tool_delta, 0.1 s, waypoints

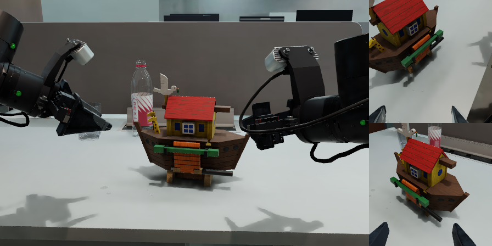R 121 134 497, -48 25 84, 87 0 50, 58. L -141 136 523, 76 46 45, 48 7 -88, 59. Camera 306, 0 26 96, 100 0 0

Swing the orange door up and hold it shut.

R512511455516492496501 L509511458524514483502
